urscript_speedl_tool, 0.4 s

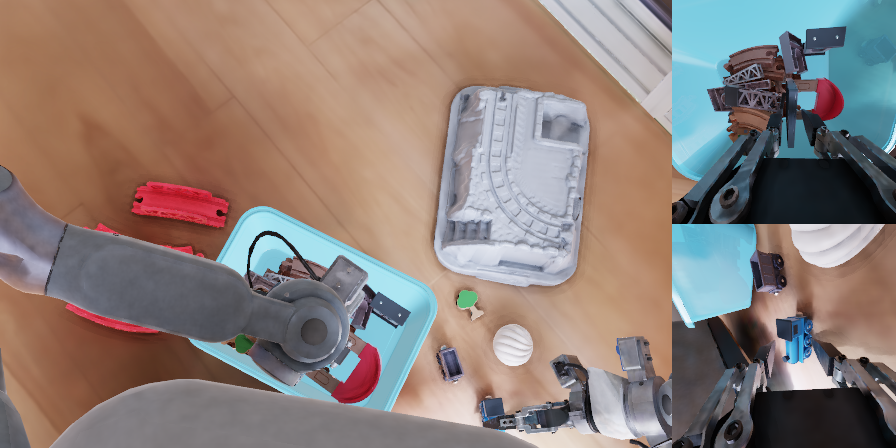R 241 1172 1, -73 67 -9, 67 74 9, 52. L -20 1080 113, 5 100 5, 81 -1 -59, 27. Camera 1203, 0 97 25, 100 0 0

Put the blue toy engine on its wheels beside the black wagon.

speedl(in_tool([0.001, 0.023, -0.044, 0.00, 0.00, 0.00]), a=5) # right
rq_move(121) # right
speedl(in_tool([-0.002, 0.001, 0.019, 0.00, 0.01, 0.00]), a=5) # left
rq_move(255) # left
